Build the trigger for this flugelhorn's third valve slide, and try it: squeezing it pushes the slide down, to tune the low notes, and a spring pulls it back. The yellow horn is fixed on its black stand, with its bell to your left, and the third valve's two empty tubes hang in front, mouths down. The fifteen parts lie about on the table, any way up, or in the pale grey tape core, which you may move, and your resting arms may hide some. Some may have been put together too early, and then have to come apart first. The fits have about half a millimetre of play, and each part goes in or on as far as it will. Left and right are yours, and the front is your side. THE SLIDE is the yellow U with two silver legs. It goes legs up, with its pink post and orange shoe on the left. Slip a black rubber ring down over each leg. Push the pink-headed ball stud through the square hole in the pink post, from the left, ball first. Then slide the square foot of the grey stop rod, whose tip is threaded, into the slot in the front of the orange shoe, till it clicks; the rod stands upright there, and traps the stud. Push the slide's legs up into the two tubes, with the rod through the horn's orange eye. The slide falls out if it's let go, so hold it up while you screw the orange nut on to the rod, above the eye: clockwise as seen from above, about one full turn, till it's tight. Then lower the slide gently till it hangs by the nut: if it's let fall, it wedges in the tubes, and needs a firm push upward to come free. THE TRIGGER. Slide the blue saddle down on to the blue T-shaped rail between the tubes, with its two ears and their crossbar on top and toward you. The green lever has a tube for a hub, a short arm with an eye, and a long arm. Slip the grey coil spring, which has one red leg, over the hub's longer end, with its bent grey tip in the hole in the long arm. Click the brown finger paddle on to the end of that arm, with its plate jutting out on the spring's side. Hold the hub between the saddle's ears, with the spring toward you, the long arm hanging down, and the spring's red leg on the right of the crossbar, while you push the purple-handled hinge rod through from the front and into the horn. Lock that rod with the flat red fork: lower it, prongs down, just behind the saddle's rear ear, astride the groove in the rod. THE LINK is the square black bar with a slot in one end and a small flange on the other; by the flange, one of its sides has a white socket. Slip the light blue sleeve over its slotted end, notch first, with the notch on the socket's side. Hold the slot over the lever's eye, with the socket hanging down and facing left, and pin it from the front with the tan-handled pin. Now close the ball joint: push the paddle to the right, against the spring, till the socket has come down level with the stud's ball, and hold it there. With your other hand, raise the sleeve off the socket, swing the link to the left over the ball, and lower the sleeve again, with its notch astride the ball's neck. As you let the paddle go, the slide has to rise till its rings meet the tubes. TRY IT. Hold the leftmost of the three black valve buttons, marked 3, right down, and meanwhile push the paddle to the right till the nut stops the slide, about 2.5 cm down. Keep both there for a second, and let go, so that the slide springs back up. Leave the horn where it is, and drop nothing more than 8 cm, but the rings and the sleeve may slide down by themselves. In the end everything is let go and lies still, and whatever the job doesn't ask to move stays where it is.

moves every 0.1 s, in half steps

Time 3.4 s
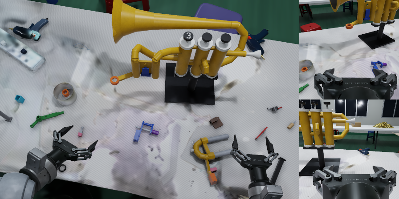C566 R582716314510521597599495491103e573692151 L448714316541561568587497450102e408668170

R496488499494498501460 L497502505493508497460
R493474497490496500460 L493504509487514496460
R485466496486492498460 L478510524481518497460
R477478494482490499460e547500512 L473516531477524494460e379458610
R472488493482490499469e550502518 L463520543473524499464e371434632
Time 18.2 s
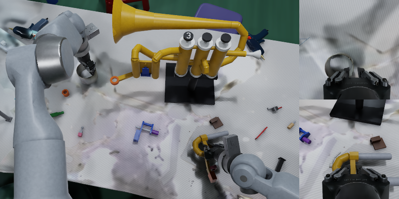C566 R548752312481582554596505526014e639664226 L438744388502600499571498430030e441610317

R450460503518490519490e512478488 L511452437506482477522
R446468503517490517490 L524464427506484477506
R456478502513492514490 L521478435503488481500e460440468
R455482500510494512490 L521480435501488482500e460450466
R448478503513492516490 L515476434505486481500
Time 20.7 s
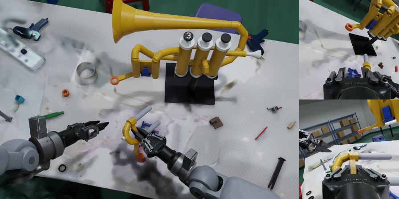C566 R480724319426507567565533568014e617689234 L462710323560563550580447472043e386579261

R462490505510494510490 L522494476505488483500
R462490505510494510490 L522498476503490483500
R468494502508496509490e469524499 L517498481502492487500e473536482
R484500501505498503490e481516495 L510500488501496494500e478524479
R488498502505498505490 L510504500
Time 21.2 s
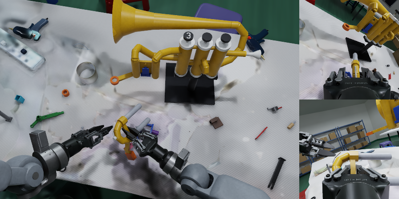C566 R472722319423497564559532574014e611694235 L466708319562554557575439476043e381587258

R487492504507498507490 L511508506
R484496503505498507490 L512506508
R488496500505496507490 L507506507
R490496502505496505490 L507506507e485522484
R490496504505498505490 L509506507e483524483
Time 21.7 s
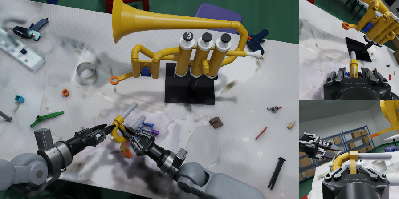C566 R468721319421489561555532577014e607696236 L468710321562554557575439475043e378591257

R489494504505498505490 L507504507
R492498503 L505504503
L503502504
hold
hold
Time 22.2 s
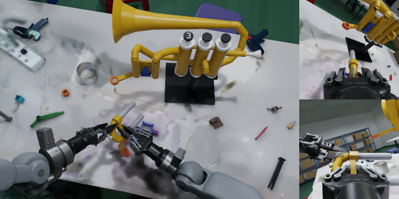C566 R467720320421486560554531578014e605697237 L469711322562554557575439476043e376595256

hold
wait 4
L512508512
L520514521
L518514521
L513514518
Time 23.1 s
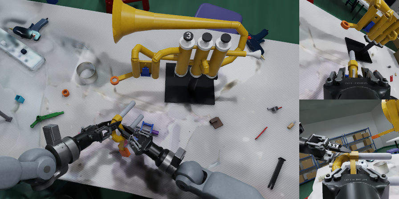C566 R467720320421486560554531578014e605697237 L472713326562554557575439475043e374601256

L511512514
L508508511
L508506509
L508506509
L505506507
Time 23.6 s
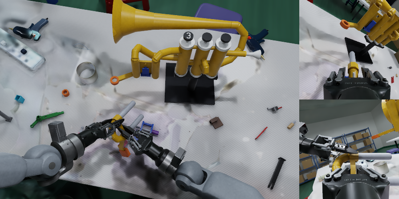C566 R467720320421486560554531578014e605697237 L475715329562554557575439475043e372607256

L505508507
L505508507
L503504504500500500460
L500502500500500500460
L500500498500500500468
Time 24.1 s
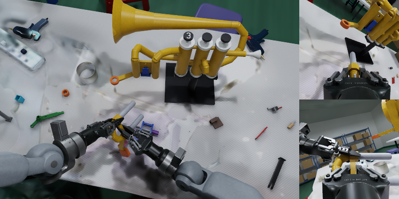C566 R467720320421486560554531578014e605697237 L475716330562554557575439475028e372609256

L500500498500500500473
L500500498500500500473
L500500498500500500473
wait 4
R500500500500500500514
R500500500500500500509
R500500500500500500507
hold
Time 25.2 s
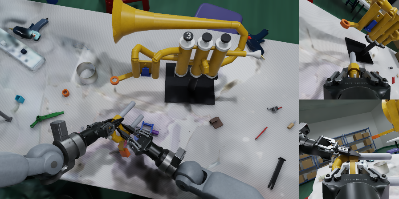C566 R467720320421486560554531578022e605697237 L475716329562554557575439475028e372609256

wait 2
R511502492 L502500500507504505490
R524504484 L502500500514510510490
R540508473498500500529 L502500498520514513490
R547508465498502500529 L502500500525518516490
R541500468494508503519e527498447 L502502498525518518490
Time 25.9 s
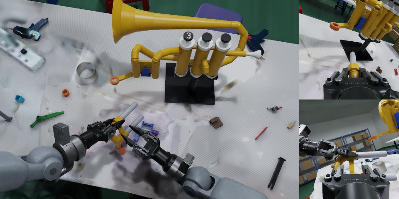C566 R473720316422485561554532578046e610695233 L477716328564551557577451458028e372610257

R534492474491512506505e516506442 L502500498526516520490
R524480484489514508500 L504498497526516520490
R521476490487514506500 L508494497525518518490
R513468492485512505500 L508494497525518518490
R511466494484510503500 L508496497526516520490
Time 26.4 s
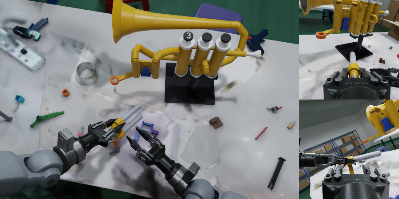C566 R479714313431490572562544566050e614695222 L478716326564549559574482435028e372611257

R508462497484506499500 L507496495526516520490
R506462497483506497500 L509496492526516520490
R504458501485506495500e509494492 L507498493524514522490
R502462500484504493500 L508498490524514522490
R503464504486502490500 L510494490524516522490
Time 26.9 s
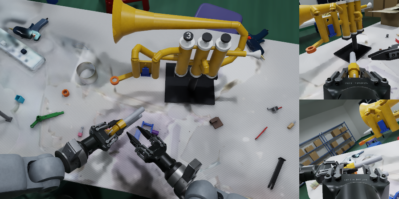C566 R480707313435504576567549555050e616694221 L480715323564548560564510424028e372612257

R501466504488502490500 L510496490524514522490
R501466506488502488500 L510496490524514522490
R496470503487500486500 L510496490524514522490
R495464507492500487500 L510496490524514522490
R493468507493500485500 L512494488524514522490
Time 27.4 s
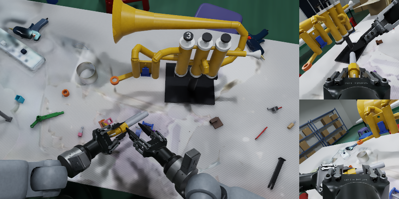C566 R481702314437521575574547548050e616693227 L482715320562548562547541422028e372613258

R493472507493500485500 L512494488524512524490
R493472507493500485500e473510533 L514494487524512524490
R495478509493502483500e468512536 L516492485524514522490
R493476509493502485500 L514492485526514522490
R492478510495500485500 L516492485526514520490
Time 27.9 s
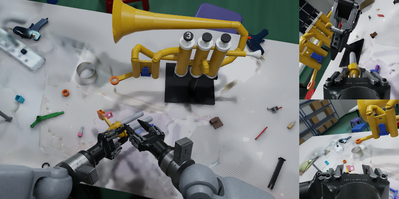C566 R480698316444538573582538543050e609694238 L486714316560546566522569431028e371616257

R492480512497500482500 L515494483526516520490
R492484512497500482500 L515492483527516518490
R490486512497502482500e474476572 L513494483527516516490
R491494516497502482500e478464581 L513496483527516516490
R489496516499500480500 L510496488529516515490
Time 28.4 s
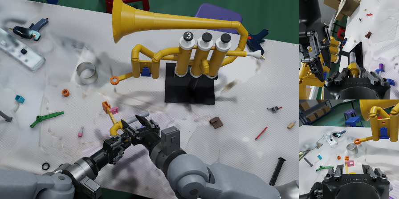C566 R478696319452550572588525541050e601691254 L490712311564539567499587450028e371621257

R489506520499500484500 L508498490524514510490
R485508519499500492500e493464552 L503502493517512507490
R493514516499502492500e505454550 L502500498515508505490
R497508517501500492500 L500500500513506504490
R495508507 L500500500509504503490
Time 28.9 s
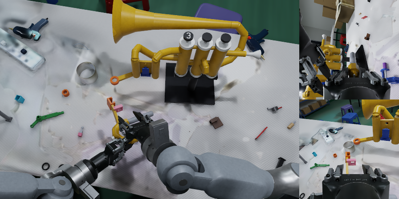C566 R476697323456554571589520540050e598684264 L491712309568533565489593464028e370623256

R497508509e508474521 L500500500509504503490
R495508509e510470525 L502498500513506504490
R500510512 L500500500515506504490
R500514510 L500500500515506504490
R499510508 L500500500511504504490
